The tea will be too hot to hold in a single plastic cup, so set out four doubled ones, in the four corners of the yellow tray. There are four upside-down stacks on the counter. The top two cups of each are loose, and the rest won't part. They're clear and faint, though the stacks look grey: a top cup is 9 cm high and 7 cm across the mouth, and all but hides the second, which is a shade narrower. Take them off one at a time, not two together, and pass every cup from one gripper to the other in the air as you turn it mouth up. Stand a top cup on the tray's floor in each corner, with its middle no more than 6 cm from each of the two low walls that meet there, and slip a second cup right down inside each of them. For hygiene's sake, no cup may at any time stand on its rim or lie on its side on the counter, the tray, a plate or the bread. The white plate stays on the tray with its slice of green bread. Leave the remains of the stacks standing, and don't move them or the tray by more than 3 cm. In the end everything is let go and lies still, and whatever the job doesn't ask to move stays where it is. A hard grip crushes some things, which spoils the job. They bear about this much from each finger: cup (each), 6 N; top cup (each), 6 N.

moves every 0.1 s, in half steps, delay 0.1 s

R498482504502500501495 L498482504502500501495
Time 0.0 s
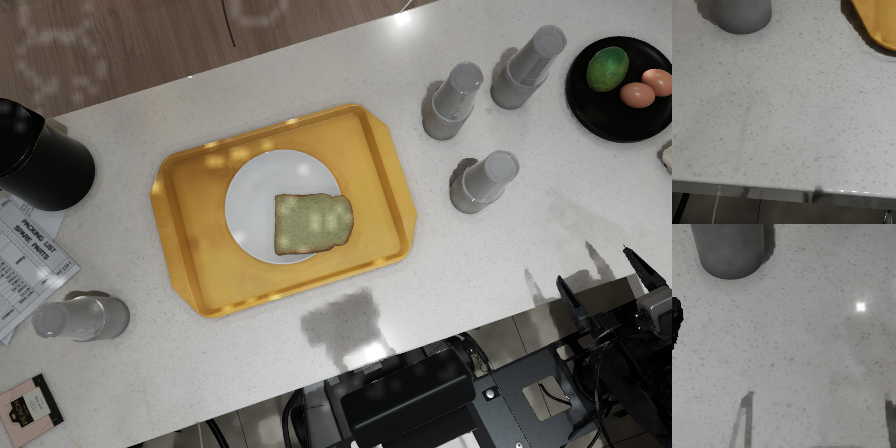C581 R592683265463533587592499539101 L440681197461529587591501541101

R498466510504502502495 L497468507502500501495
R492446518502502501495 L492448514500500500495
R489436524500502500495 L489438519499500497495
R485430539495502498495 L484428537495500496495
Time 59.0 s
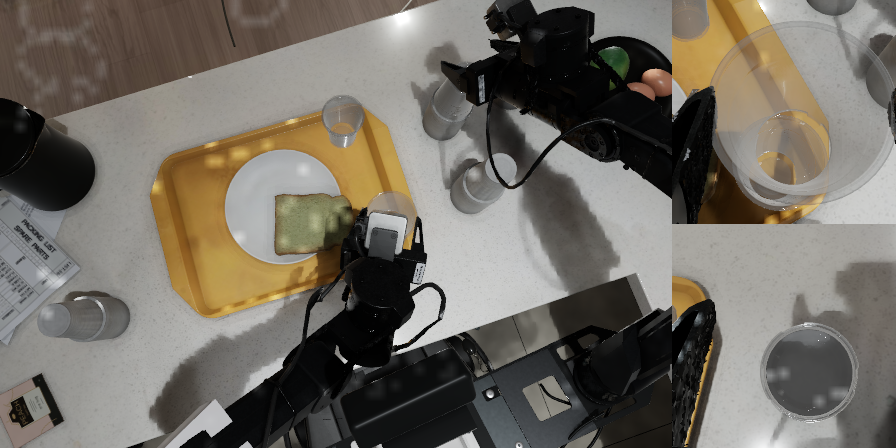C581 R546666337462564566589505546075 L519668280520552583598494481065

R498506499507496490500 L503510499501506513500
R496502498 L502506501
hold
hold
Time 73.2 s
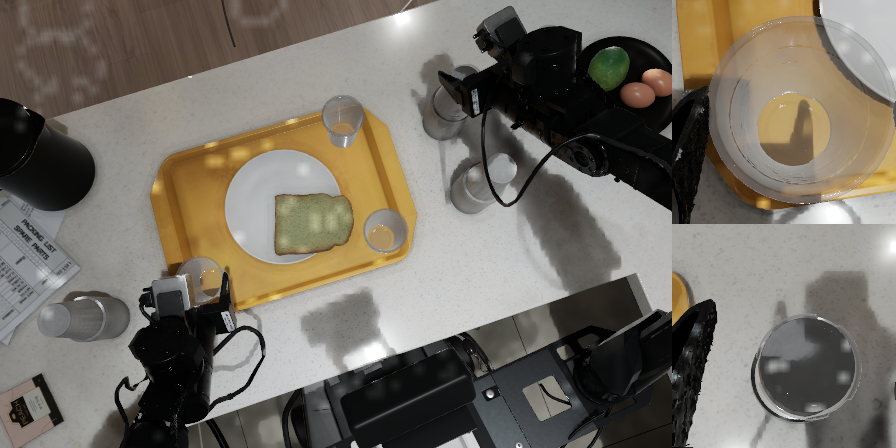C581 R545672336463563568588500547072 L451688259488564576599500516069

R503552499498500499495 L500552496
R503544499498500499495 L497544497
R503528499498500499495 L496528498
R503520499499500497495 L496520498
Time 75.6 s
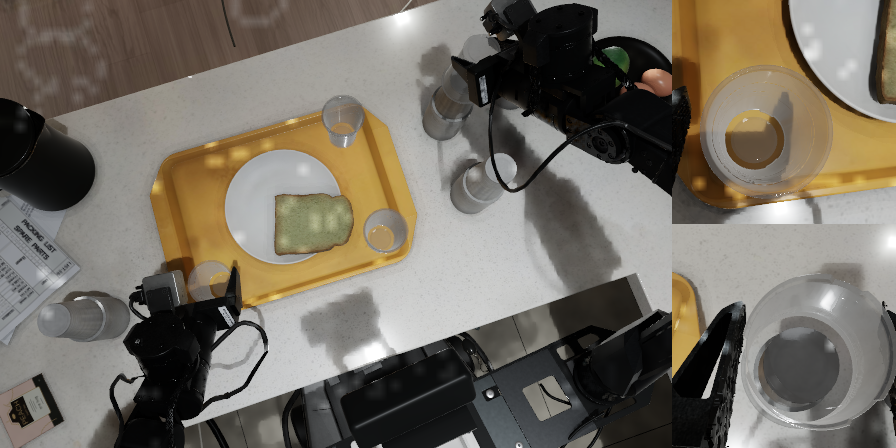C581 R545658334464565567589502546051 L454684261498565576595479521085

R463470470492500514500 L503464512504494482500
R462482468491502516500 L505466513506496483500
R451488458486504522500 L507470514504492477500
R448490455487502520500 L507468514505492480500
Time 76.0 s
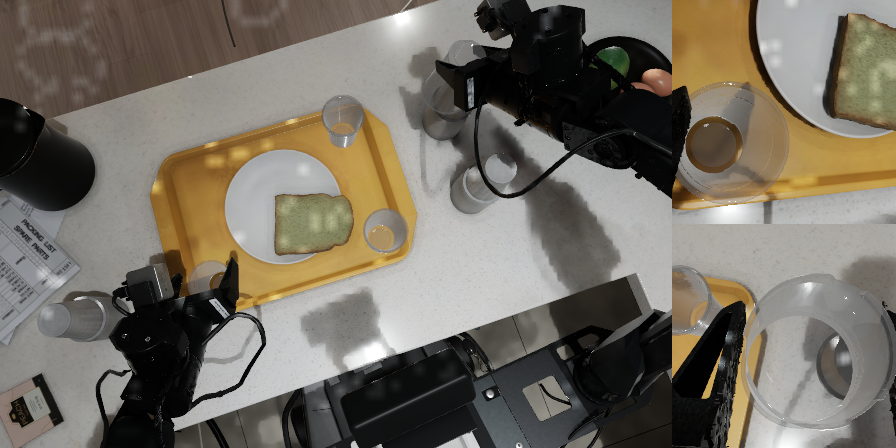C581 R536655327457566562589518543051 L455678263504563577590464525085

R450492456487502520500 L508466517505494478500
R444494453486504522500 L511466516504494476500
R449496457487502520500 L506468516505492480500
R445498456486502522500 L510470517505492480500
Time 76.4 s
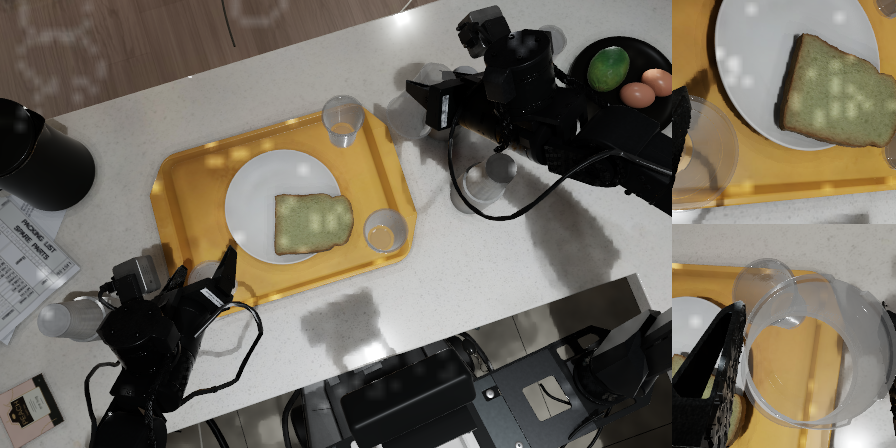C581 R526653319449564558586535537051 L457672266509560579582450528085

R444502453483504523500 L515470520504492476500
R449504457486502518500 L513474519504494477500
R448506459484502521500 L519470522504496476500
R443504457481504529500 L523470528504494471500
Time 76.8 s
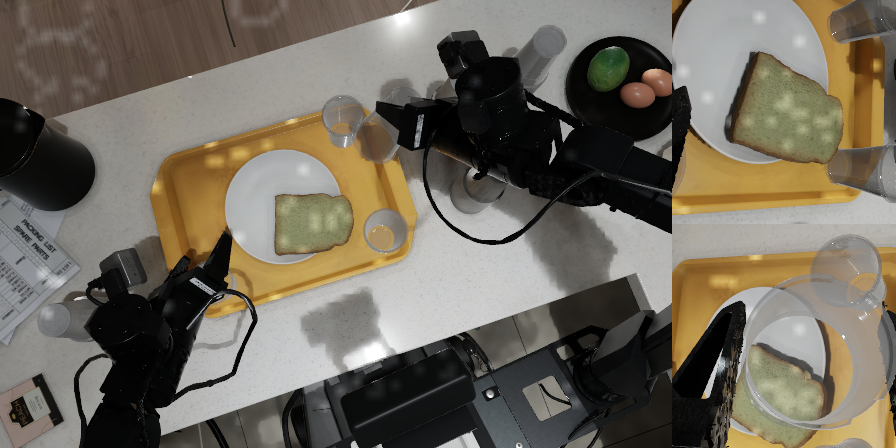C581 R516653311441561553580552529051 L458666270514555582571436531085

R445506456478504530500 L525466531506492468500
R448506459478504530500 L528468530504492467500
R455506464478504530500 L530470531504492467500
R459506469478504530500 L530472531506492468500
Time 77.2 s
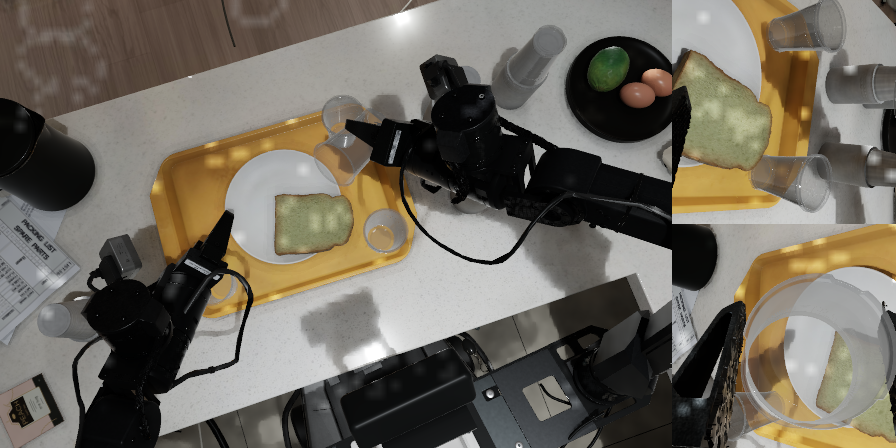C581 R506653303430555547567573515051 L463659276521549584551421533085

R466506474478506530500 L532478527505492469500
R469506475480506530500 L529482524505492469500
R474506480480504530500 L528486521506492468500
R478504481478504530500 L525490518506492468500
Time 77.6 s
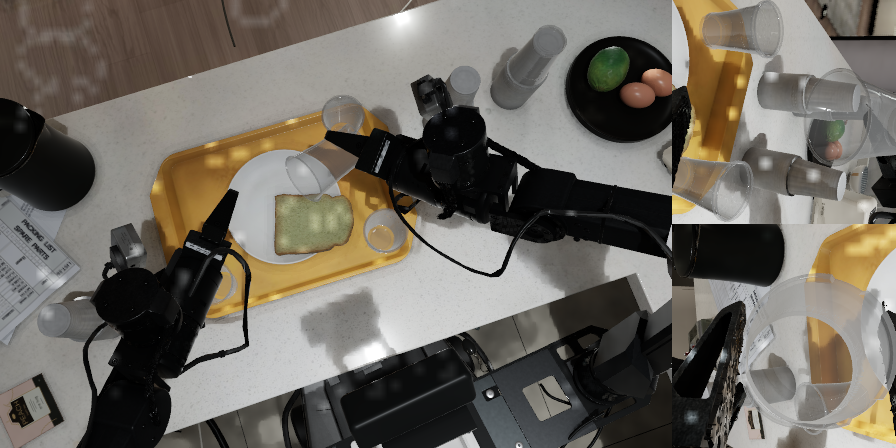C581 R499654299421544542549587500051 L467655281525540588529410532085

R487502490487504518500 L518496508502496481500
R489504491488502517500 L517504506502498481500
R487502490483504523500 L518500508503494475500
R488504492486504518500 L516504507500496480500
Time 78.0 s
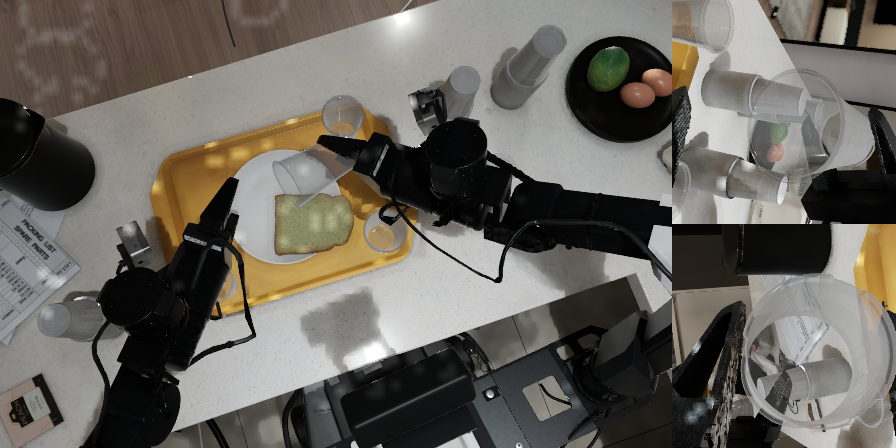C581 R497653297416536541534593488051 L470653283527532591512405530085

R488506492486504518500 L517504506501496478500
R486502492481504527500 L517500506503492473500
R490504493487502518500 L514504502502496481500
R492506494491502511500 L514506502500498485500
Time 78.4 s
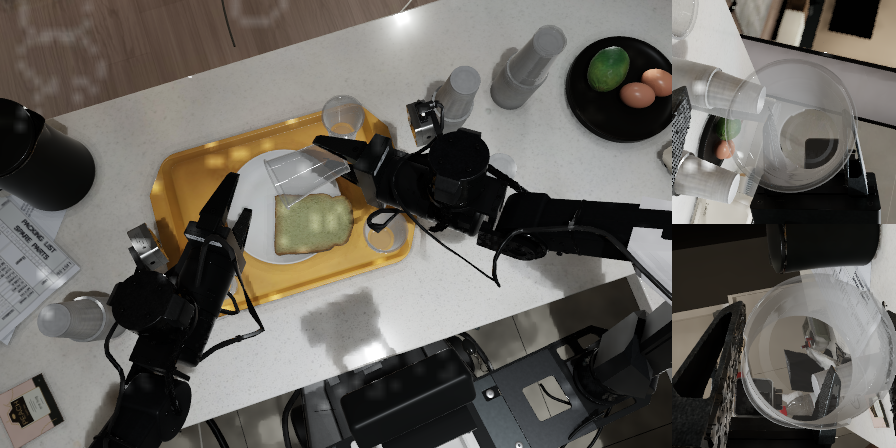C581 R494654296413528540520595478051 L472653284528527592497404529085

R490500493488502517500 L514502504501494478500
R494502495492500512500 L513502501502498486500
R497506497 L509506500
L504504500
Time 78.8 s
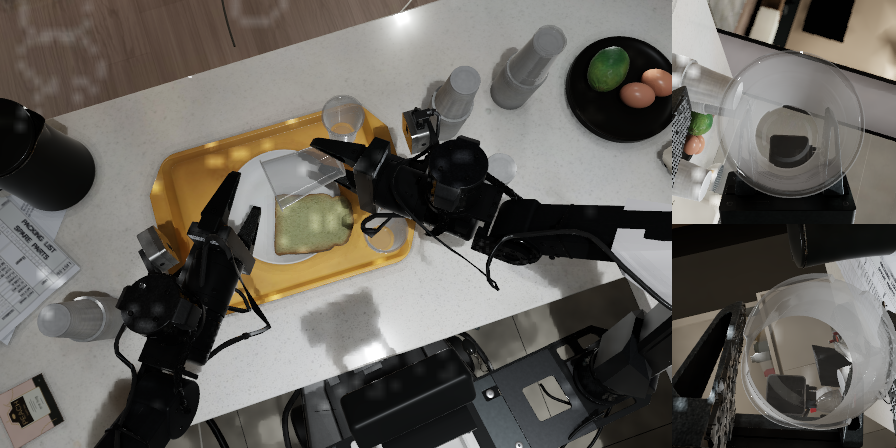C581 R493654295411523540513595473051 L473653284528523593488405527085

L504504500
L504504500
L504504500
L504504500
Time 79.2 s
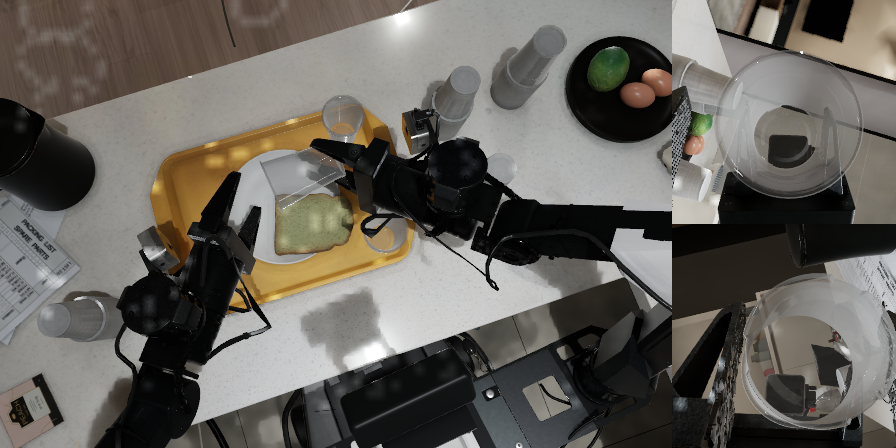C581 R493654295411523539513595473051 L473653285528523593488405527085

L504504500
L503502499
L503502499
L504502500
L504502500
L503502499
L518504504498500499495
L533504508498500499495
L544504513498502499495
L544502515501502498495
L528500510501502498495
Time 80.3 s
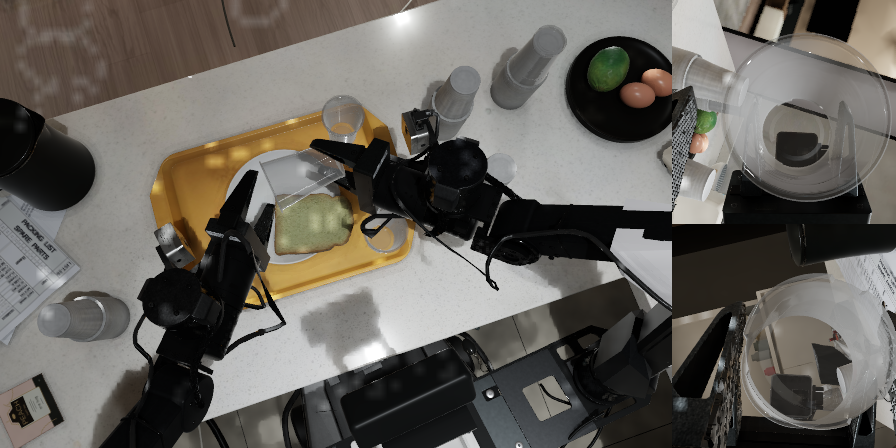C581 R493654295411523539513595473051 L479654286528524593488405528079

L514500504498502499495
L504496500500500500495
L504496500501500498495
L504498500501500498495
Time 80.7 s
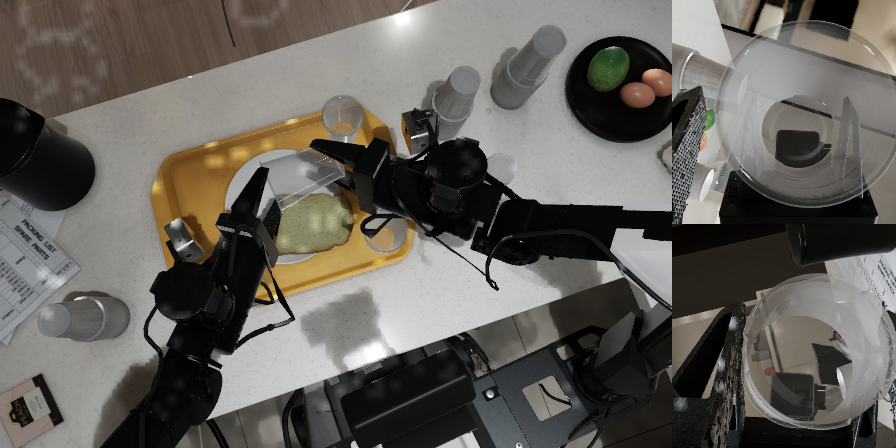C581 R493654295411523539513595473051 L481654287529524593488405528072

L504500500500500500495
L504498500500500500495
L503498499499500497495
L505498498501500498495
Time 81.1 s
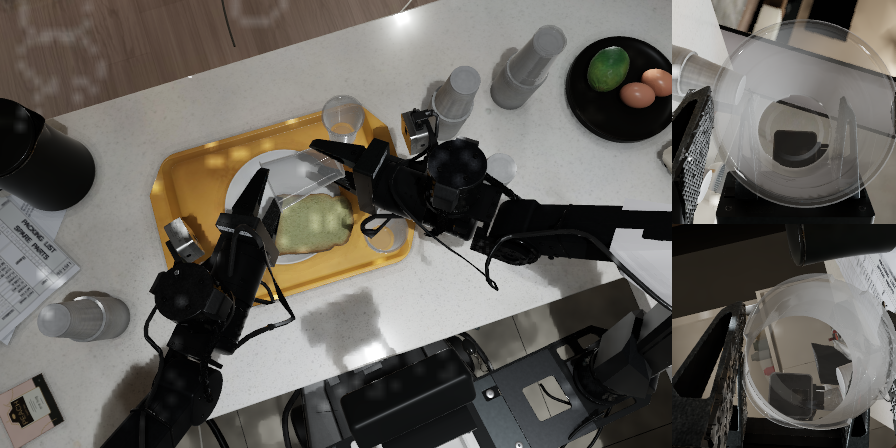C581 R493654295411523539513595473051 L481654287528524593488405528066

L503500497500500500495
L505500498500502500495
L504498500499502497495
R502500501500502500520 L503498499499500497509
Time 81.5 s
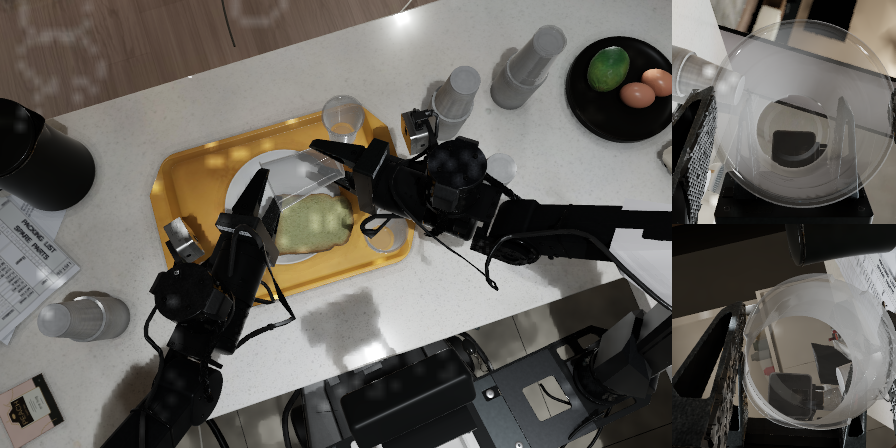C581 R493654295411523539513595473051 L481654287528524593488405528065

R504500502500502500520
R523502512502500495511 L492500494500502504500
R541504521505498489500 L482502487498504510500
R559500535509500484500 L476502485497504516500
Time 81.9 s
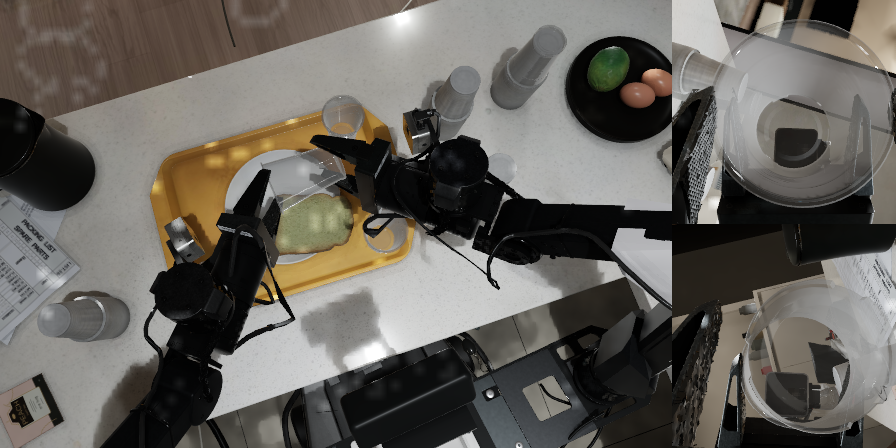C581 R496655296411526538517595474070 L480655287529526592491405529065

R566496543512500483500 L473496486498504519500
R562498539509500484500 L479496488499504517500
R563498541509502484505 L482498487497504516500
R564500542510500483505 L480496487498504519500
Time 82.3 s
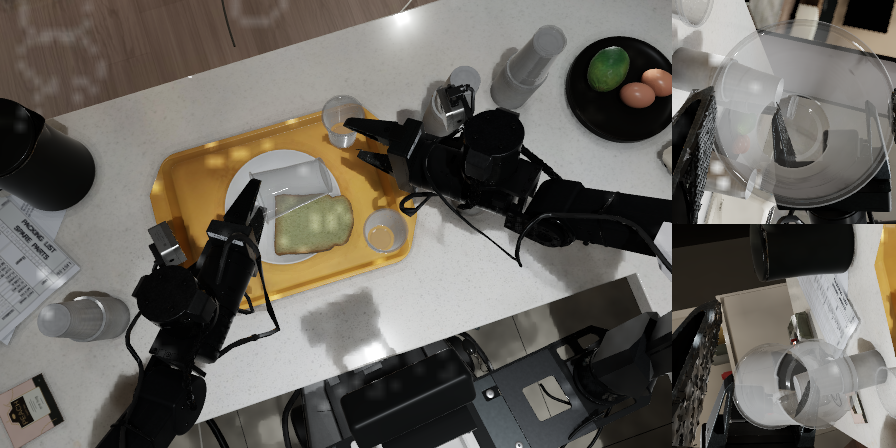C581 R507656303414534539529594481072 L476656284529532590506405532065

R558496541511502485500 L482494487499504517500
R560496542511502485500 L482496487499504517500
R562500543510500483500 L482496487498506519500
R558500541509502484500 L482496487499504517500
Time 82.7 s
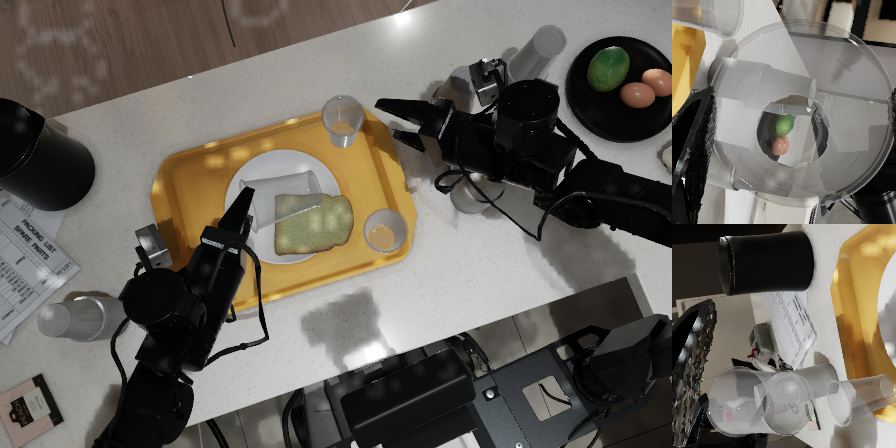C581 R519657310418541540540591488074 L473657281528538588521408533065

R558498541511502485500 L482494487499504517500
R564502544511500481500 L481498485498504519500
R558500541509500484500 L482498487499504517500
R558500541509502484500 L482498486499504517500
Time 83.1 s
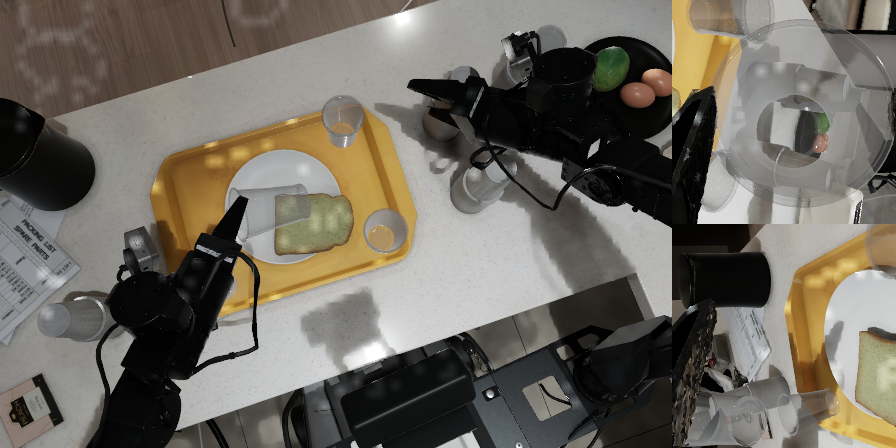C581 R530657318423547543549587495074 L469657278526543587534412533065

R562506543511500481500 L482500486498504519500
R556506541509500484500 L484498486499504517500
R557508543507502484500 L482498486499504517500
R561512545508502482500 L481500483498504519500
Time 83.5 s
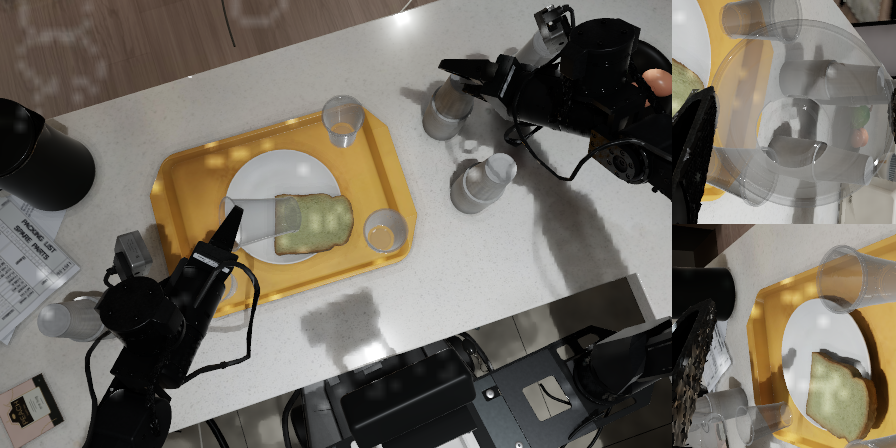C581 R540657325428552545559580502074 L467658275524547585547418532065

R556510542507502484500 L482498486499504517500
R557510543507500484500 L484498486498504519500
R561512545508500482500 L483500484497504521500
R556512542507502484500 L485500485499504517500
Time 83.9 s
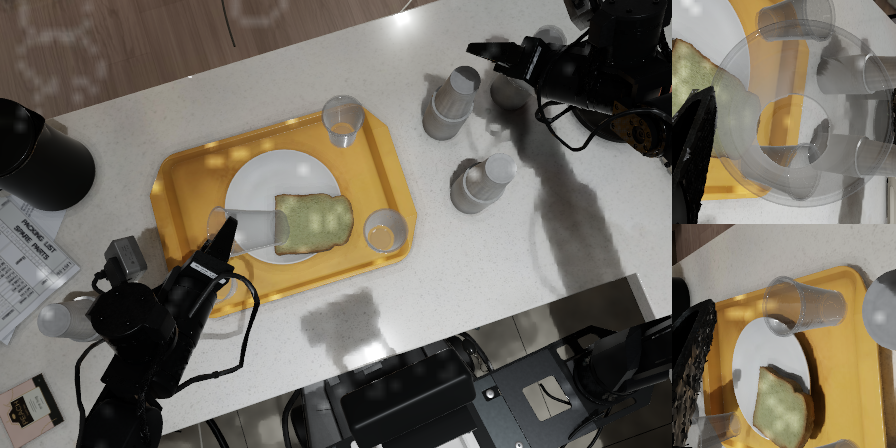C581 R551659334434557549569572509074 L464659272520552583560426532065

R555514540508500482500 L481500483498504519500
R560514542512500477500 L479506479497506525500
R560514542513500475500 L479508478497506527500
R555514540511500474500 L478508475497506527500
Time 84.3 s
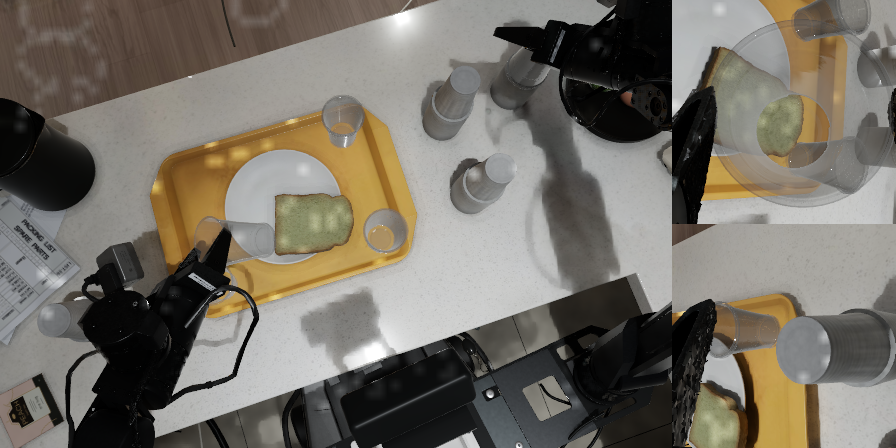C581 R562661341441561553578560517074 L460659269515556582573438529065

R548514535511500474500 L481512474495506526500
R543514530513500475500 L480514476495506526500
R537514525512500477500 L482516477496508529500
R531514523512500477500 L483516475496508529500
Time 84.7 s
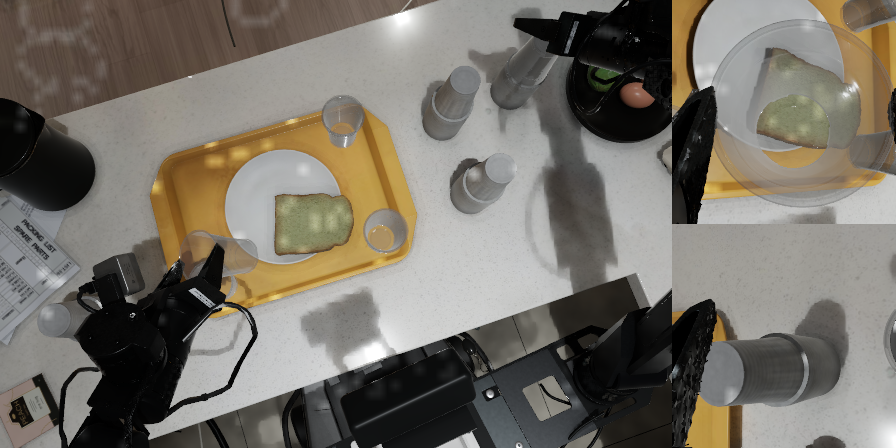C581 R570663347452565559587544522074 L456662265508560580586455526065

R528512521513498475500 L484518477495506526500
R525512518513498475500 L487518481496506524500
R515508511507500485500 L494512489498504514500
R512508508507500485500 L498510490497504516500
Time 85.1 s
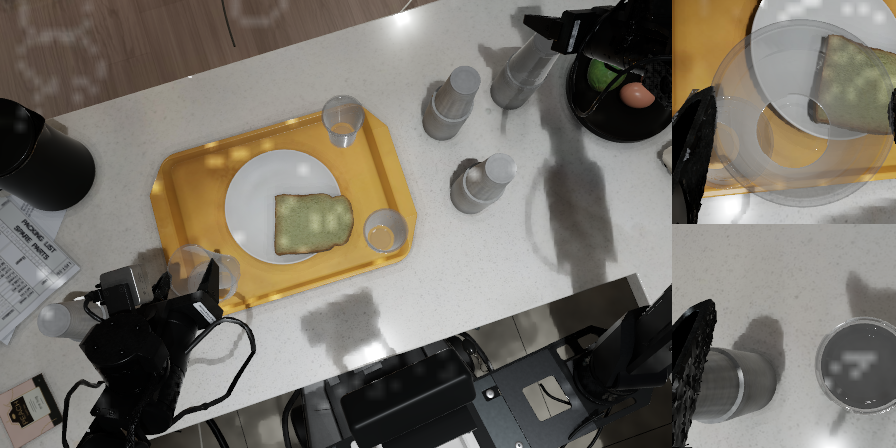C581 R574664350461566564592529527074 L453666261501564577593471523065

R514510508509498480500 L495508491497506521500
R509510504507498485500 L501508492498506514500
R505510504508498486500 L501510494499506517500
R508510506512498479500 L500512496498508523500
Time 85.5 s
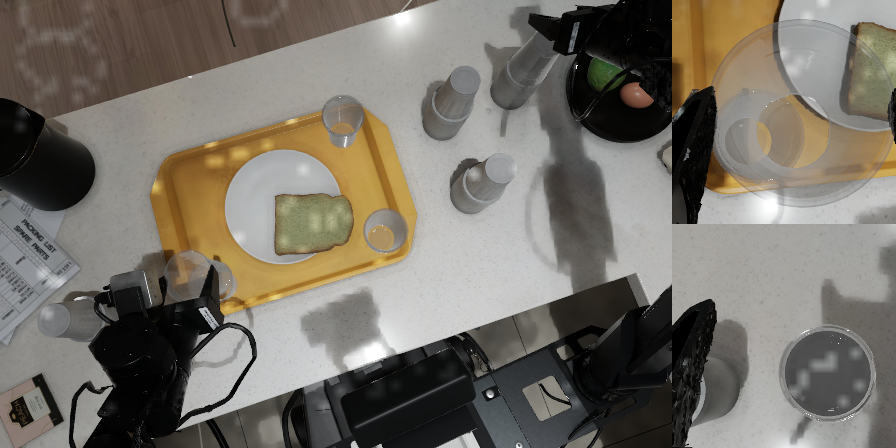C581 R577665352469566569595516528074 L452668260494565576597485520065

R504508502507498485500 L503508497498506514500
R501506498508498486500 L505508498498506514500
R502506501513496482500 L503510499497506521500
R497506497508496488500 L505508498497504512500
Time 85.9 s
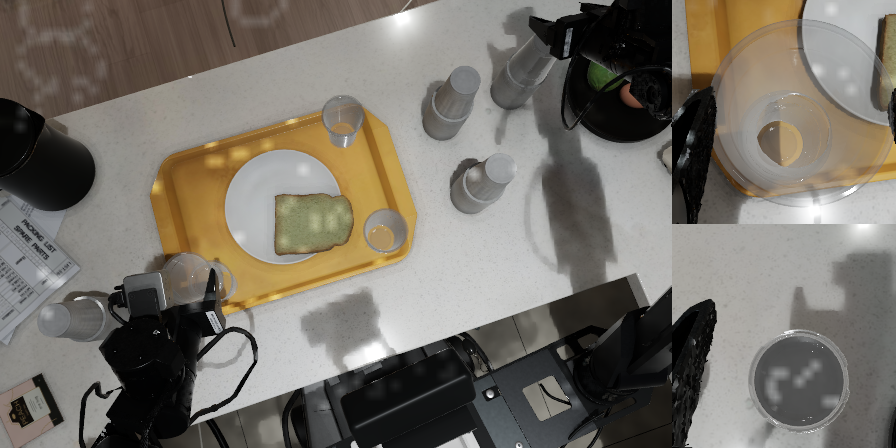C581 R578667353476564573595501530074 L451669259488564576599498517065

R497502497 L507506499
L504504500
hold
hold
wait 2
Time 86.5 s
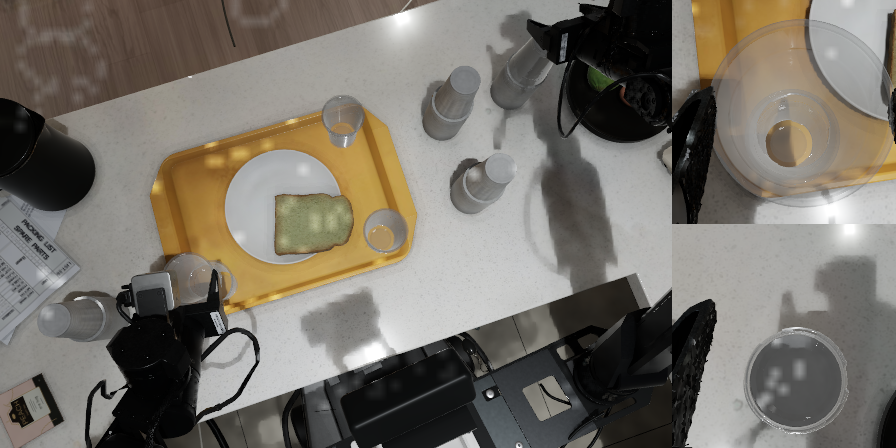C581 R578668353476564573595500531074 L452669259488564576599499516065

hold
hold
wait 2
L501514498
L501530498
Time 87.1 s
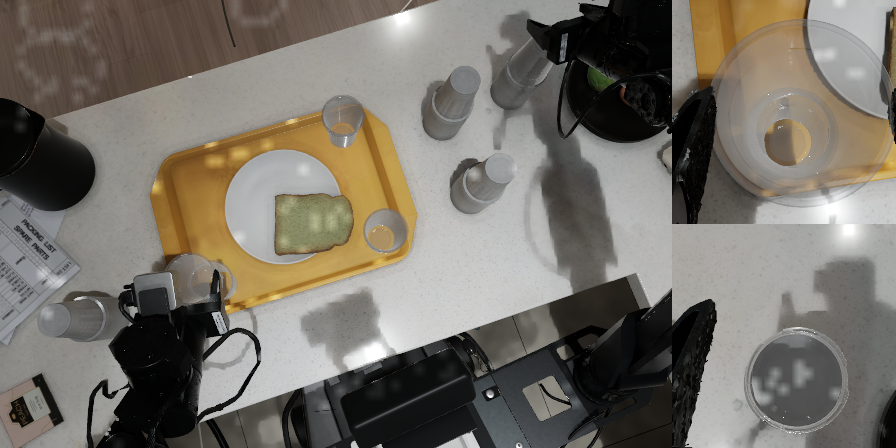C581 R578667353476564573595499531074 L452670259488564576599499516065

R499516493 L499554497
R499530488 L499570497
R499544487497500501495 L497578497
R500548489497500501495 L497578497
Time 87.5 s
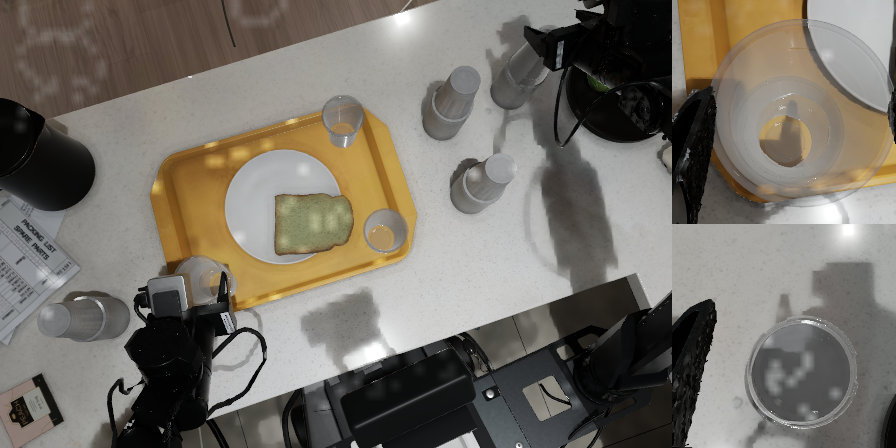C581 R578672352476564573595499531073 L453681259488564576599499516065

R501544494497502501495 L495562498
R501538498497502501495 L495548496
R500528500500500500495 L496528498
R500522500 L496518498
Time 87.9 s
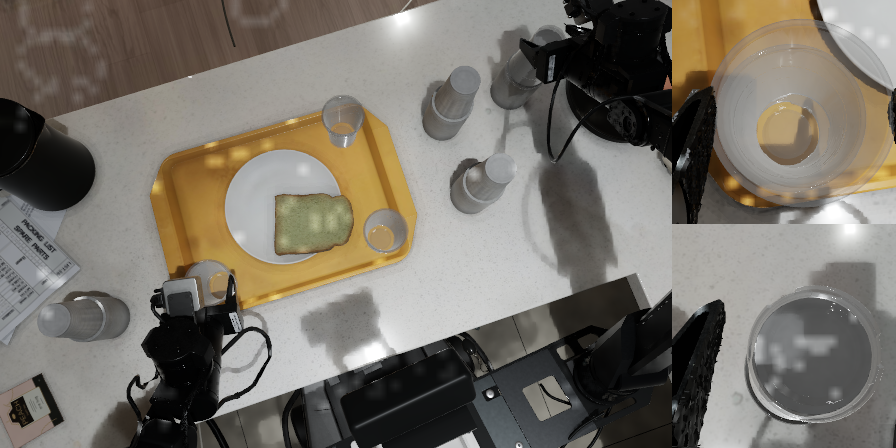C581 R578678351476563574595499531066 L453691259488565575599500516065

R500514500498500499495 L496508500500500500526
R500508500497500501495 L496502500502500501526
R500506500497500501495 L497500503502500501515
R501504503500500500495
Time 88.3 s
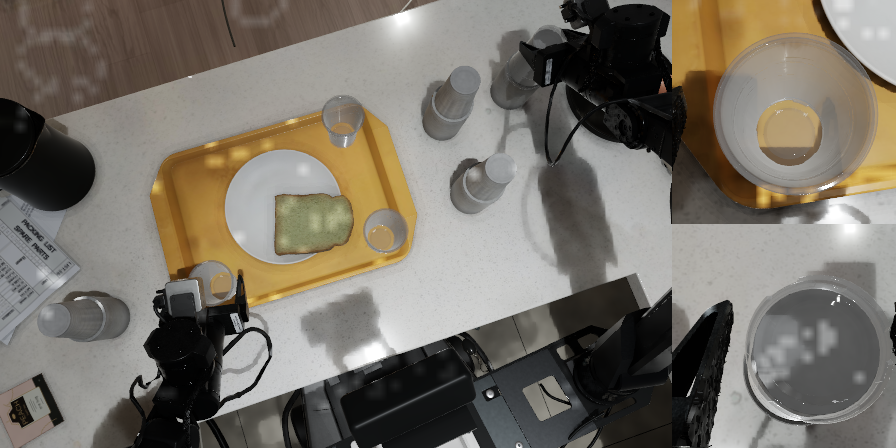C581 R578679351476563574595499531060 L453692259488564576599500515090

R501506503498500499495
R501504503497500501495 L496498500
R500506500497500501495 L496498500
R502508501498502499495
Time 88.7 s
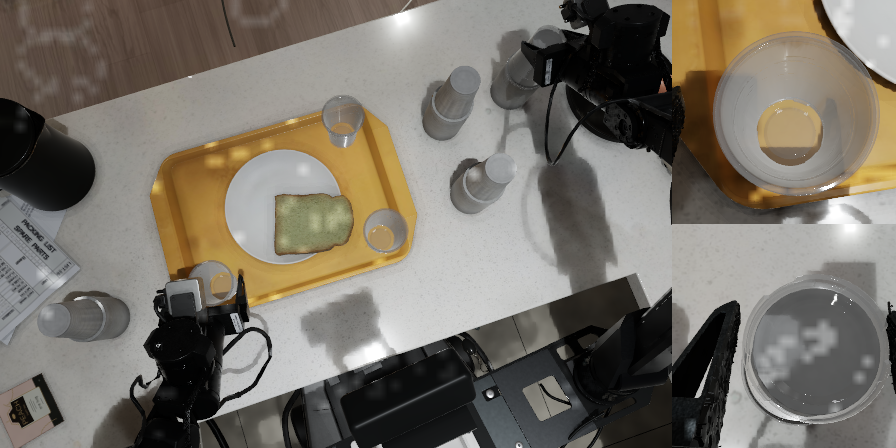C581 R578679351477564573595499531055 L452692259488564576599500515090

R502506501498502499495
R500486500499500502509 L498478504
R500466500 L502458505
R502438501 L507442514503498493500
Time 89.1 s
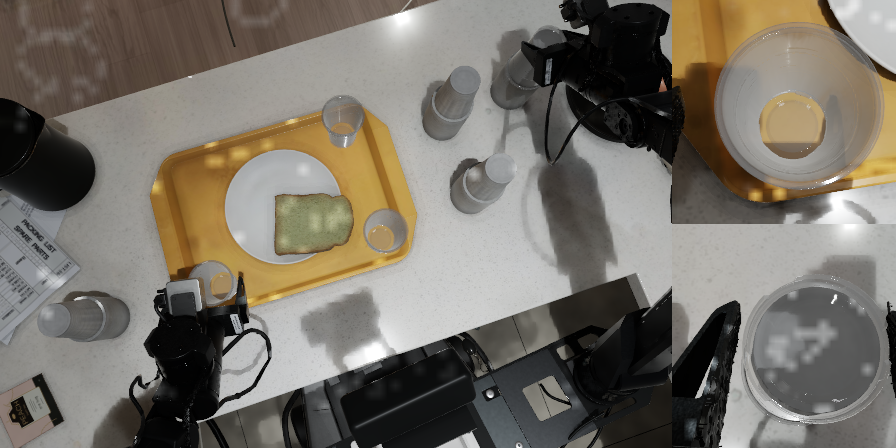C581 R578678350477565572595500531055 L452692258488567573599501515090

R500410504 L510436522507494484500
R502402505 L512446523505494478500
R502410505 L512454523505494478500
R503430503 L509462519506494483500
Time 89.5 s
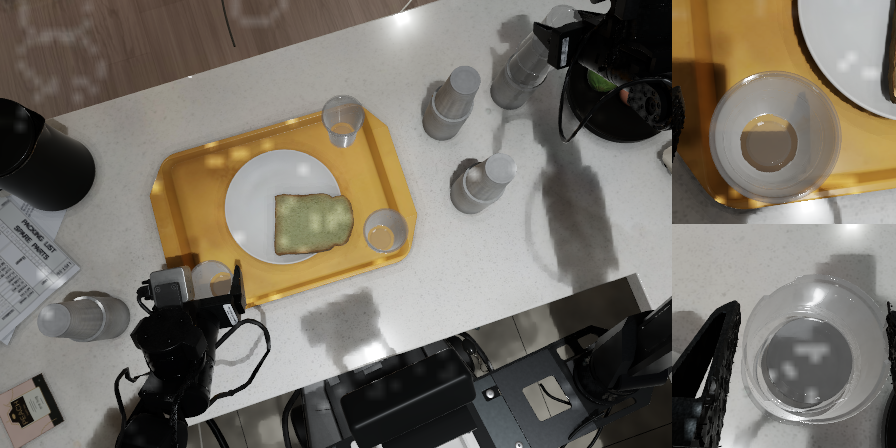C581 R577662350476565572595500531055 L454682262493566575597488520090

R479448493496502509500 L514464524505496480500
R454460480490502517500 L516460527504494476500
R457474483493500515500 L512468523506494483500
R452486481493500515500 L514472524505496485500
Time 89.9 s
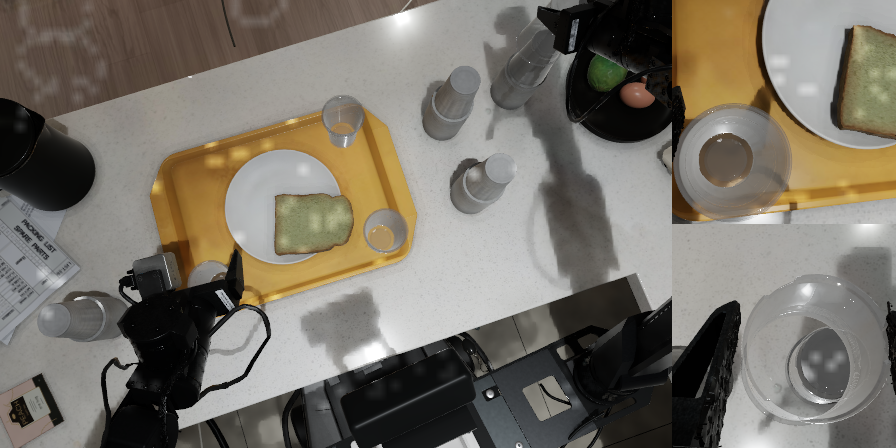C581 R572653348472565570595509530055 L455674266498563577594474523090

R440494473487502520500 L519476526503496479500
R443492475490500517500 L515476524504496482500
R443494475493500516500 L515476524504496482500
R437498470488502521500 L520476529504494477500
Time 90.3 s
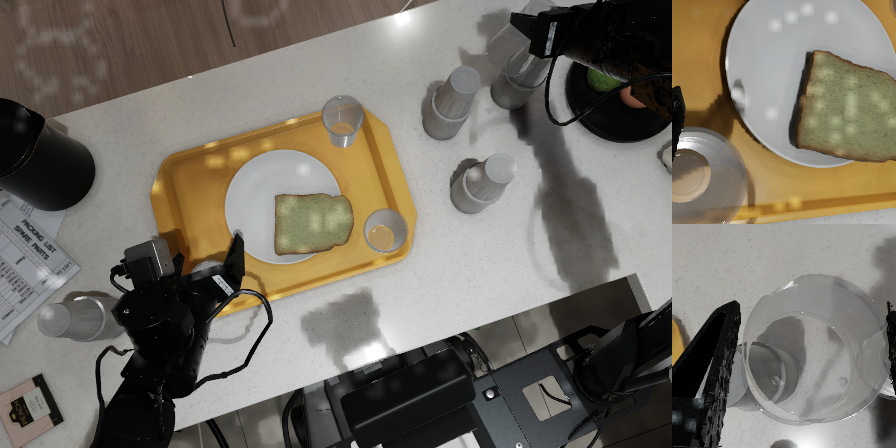C581 R561653343465567566594523526055 L458670271504562579589462526090

R444496473490500517500 L516480527504496482500
R443500475490498517500 L518480528503496484500
R436502471488500521500 L519478531503494479500
R445502475490500517500 L519480526502496481500
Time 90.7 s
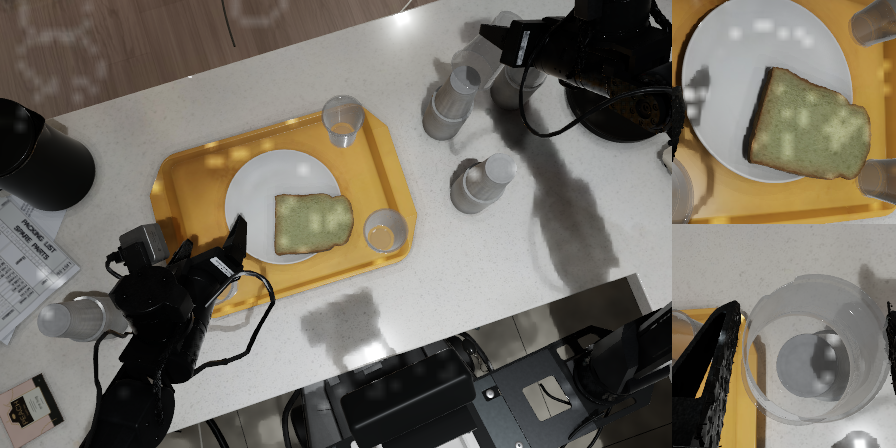C581 R549652337456566561590538523055 L461666276509559580581449529090

R443502475490500517500 L519484526502496481500
R438502472488502521500 L523480532504496477500
R444504473490500517500 L520484529504496482500
R444506473488500517500 L520486529503496484500
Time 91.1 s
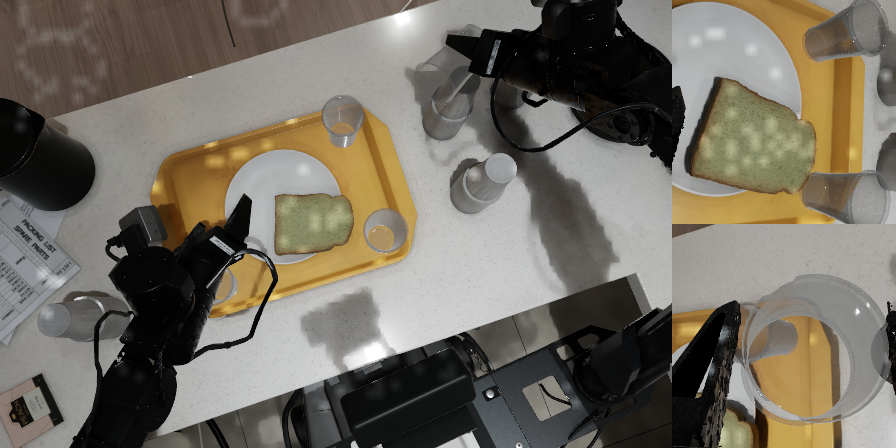C581 R539652332449564557584551519055 L464663281513556582573439530090

R436506471487502520500 L524482530503494479500
R445506475491500516500 L521484527504496482500
R443512475488498517500 L524484530503496479500
R435510473485502524500 L527482538503494473500
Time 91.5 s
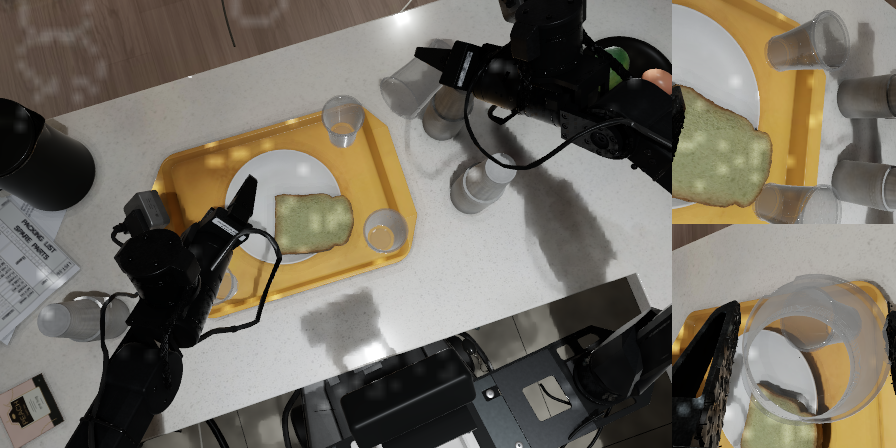C581 R528652327441561553577563513055 L467660287517553583562429532090

R434510471483502528500 L533480543506494472500
R441512471481500527500 L533482543503492473500
R449512477482500525500 L535482540504492471500
R453510479484500526500 L534484537506494472500
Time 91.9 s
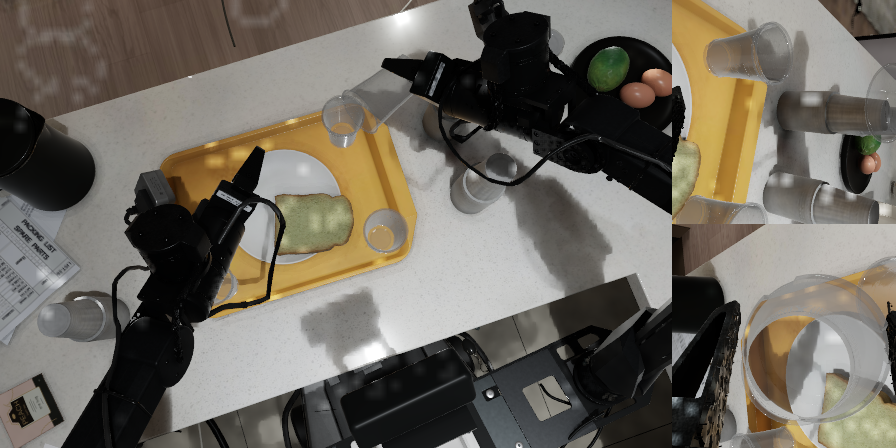C581 R517652322431554548562578503055 L473657295522547586544417534090

R458510481483502528500 L532488532506494472500
R464510482483502528500 L529490528504492471500
R470510484484500526500 L526492525503494473500
R473510486485500524500 L523492521505494474500
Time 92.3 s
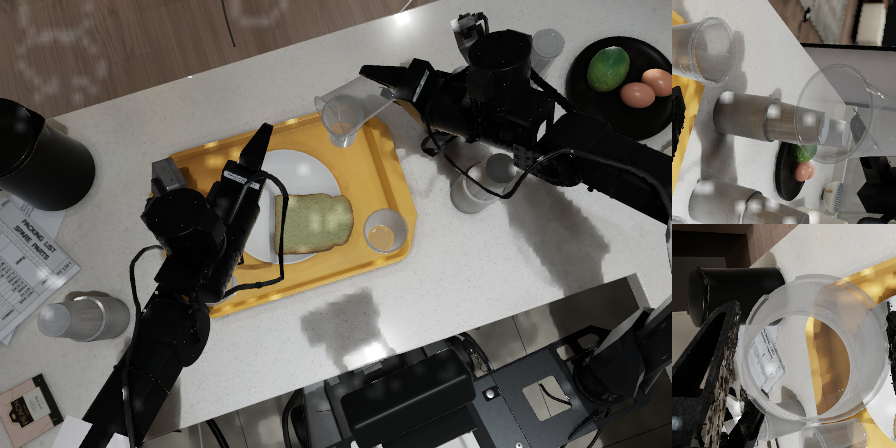C581 R509653319422544544545589493055 L478655300526539588525409533090

R484508493489500515500 L517494512503496484500
R485508493489500515500 L516496507503496484500
R483504494487502520500 L517496510504494477500
R487508494491502516500 L514500508503496484500
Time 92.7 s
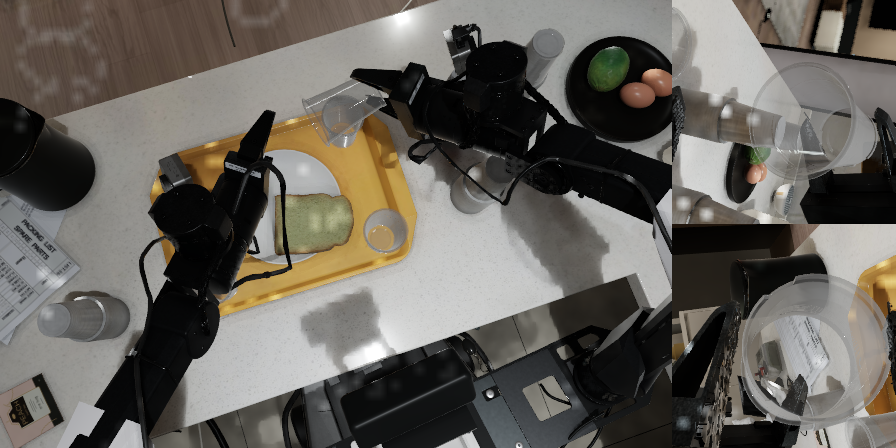C581 R506652317417536542532593485055 L480653303527532591510405530090

R487510494488500517500 L517504506501498483500
R485508493486500522500 L517500506503496475500
R488508497492502514500 L514500504503496484500
R491510496490502513500 L514504504500496485500
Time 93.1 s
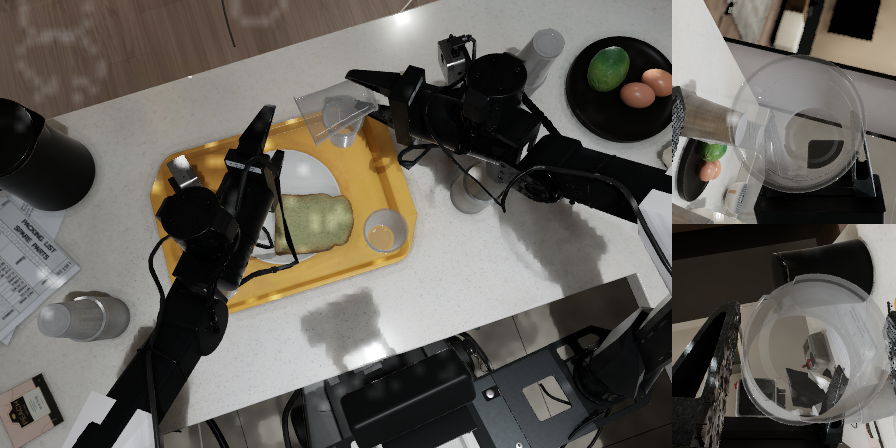C581 R504653316413528540521595478055 L482653304528527592497404529090

R487504494487500518500 L515502505501496478500
R493508497492500512500 L512502503502498486500
R496512498 L509506500
R498508499 L505502498
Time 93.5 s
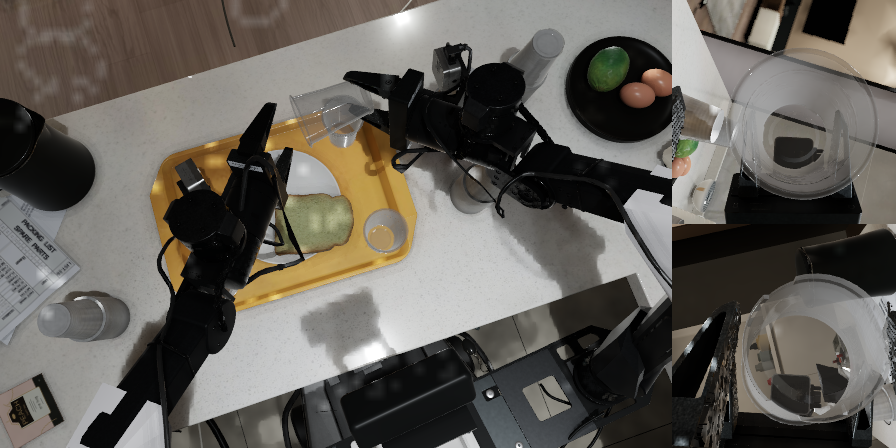C581 R503653316411523540512596473055 L483653305528523593488405528090

R497504501 L505500498
R497504501 L504500500
R498504499 L504500500
R498506499 L504500500
R497504501 L504500500
R496504498 L504500500
R496504498
R497504501
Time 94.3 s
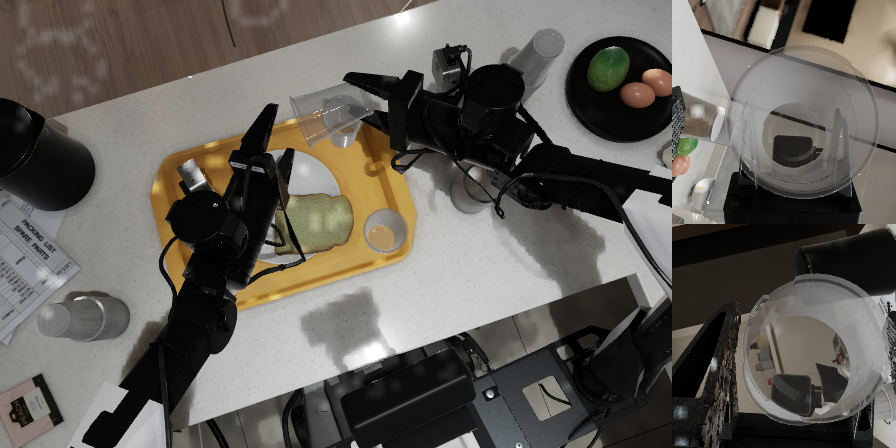C581 R503653315411523540512596473055 L484653305528523593487405528090

R497504501
R499504502
R499504502 L511496505500500500495
R499504502 L524494511500500500495
R499504502 L531496514500500500495
R499506502 L531500514500500500495
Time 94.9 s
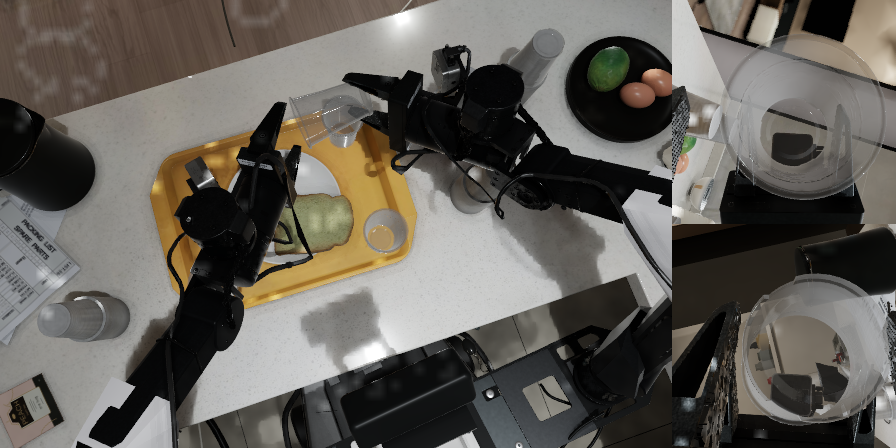C581 R503653315411523540512596473055 L487653307529523593487405528085

R499506502 L518500508500500500495
L507500503500500500495
L499498502500500500495
L498496499500500500495
